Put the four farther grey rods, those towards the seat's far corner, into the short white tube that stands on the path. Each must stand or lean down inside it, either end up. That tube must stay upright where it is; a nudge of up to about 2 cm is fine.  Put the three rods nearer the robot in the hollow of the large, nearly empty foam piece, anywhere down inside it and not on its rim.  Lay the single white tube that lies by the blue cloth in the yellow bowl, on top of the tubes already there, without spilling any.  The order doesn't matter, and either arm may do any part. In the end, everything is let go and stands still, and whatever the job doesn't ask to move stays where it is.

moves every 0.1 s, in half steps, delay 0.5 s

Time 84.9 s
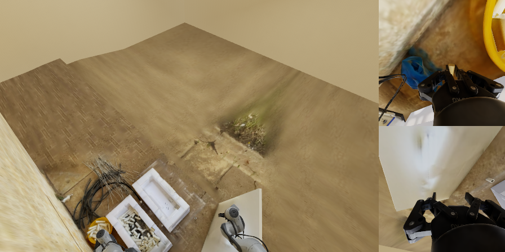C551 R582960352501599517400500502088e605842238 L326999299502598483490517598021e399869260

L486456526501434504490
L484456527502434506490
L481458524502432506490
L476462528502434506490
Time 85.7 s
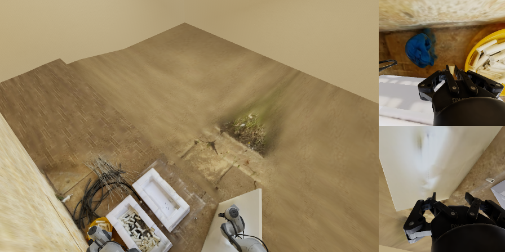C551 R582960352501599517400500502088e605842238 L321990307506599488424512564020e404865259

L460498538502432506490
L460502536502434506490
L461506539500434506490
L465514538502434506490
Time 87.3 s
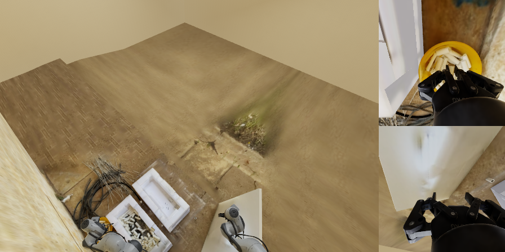C551 R582960352501599517400500502088e605842238 L298993328500600499434500425020e395885273

L501512497
L500510500
L500510500
L500512500
L501512502
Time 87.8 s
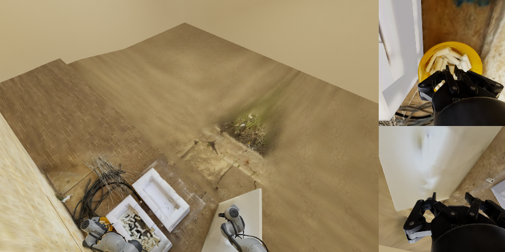C551 R582960352501599517400500502088e605842238 L298994328500600499435500424020e395885274

L501514502
L500500500
hold
hold
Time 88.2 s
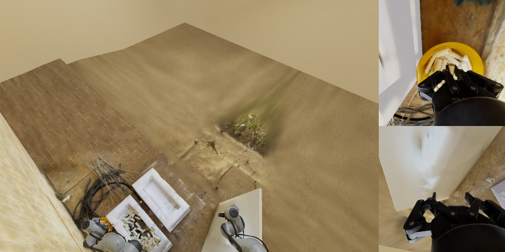C551 R582960352501599517400500502088e605842238 L298996328500600499435500424020e395886274

hold
L500500500500500500514
L500500500500500500512
L500500500500500500512
L502500499500500500506
L501500502
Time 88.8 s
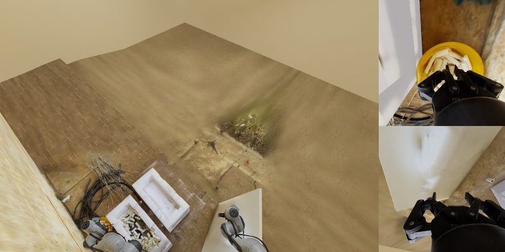C551 R582960352501599517400500502088e605842238 L298996328500600500435500424020e395886274

hold
L500494500
L500486500
L503462497
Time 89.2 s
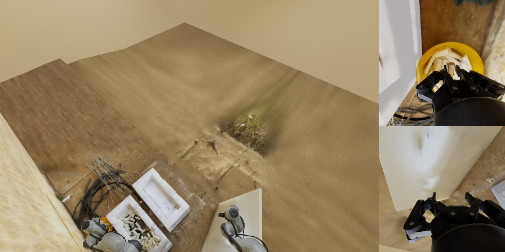C551 R582960352501599517400500502088e605842238 L298996327500600500435500424032e395885274

L506442494
L514416486498500501540
L521402482498500501540
L524398479497500499540
L521402476499500498540
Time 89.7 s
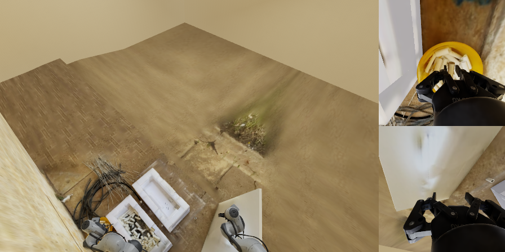C551 R582960352501599517400500502088e605842238 L298994328500600500435500424032e396884273

L515434482498498501535
L512458487498498501526
L507486495498500501517
L501496497500500500508
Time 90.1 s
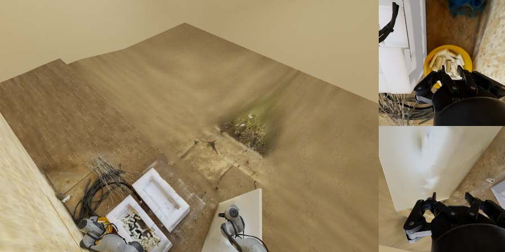C551 R582960352501599517400500502088e605842238 L300977326500600500434500425048e400876269

L499500496
hold
hold
hold
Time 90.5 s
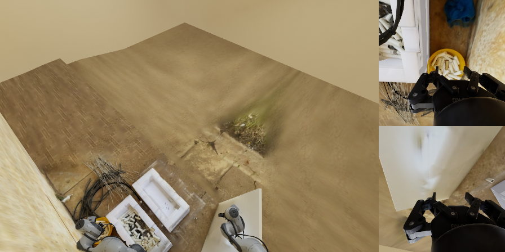C551 R582960352501599517400500502088e605842238 L303964323500600500435500424083e405869265

hold
hold
hold
hold
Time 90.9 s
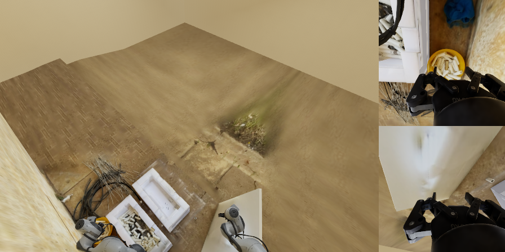C551 R582960352501599517400500502088e605842238 L303963322500600500435500424087e405868265

hold
hold
hold
hold
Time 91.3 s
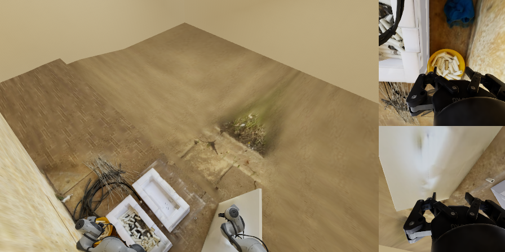C551 R582960352501599517400500502088e605842238 L303963322500600500435500424087e405868265

hold
hold
hold
hold
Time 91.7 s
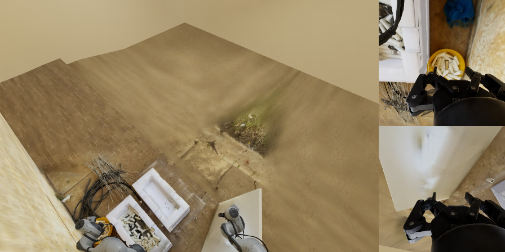C551 R582960352501599517400500502088e605842238 L303963322500600500435500424087e405868265

done
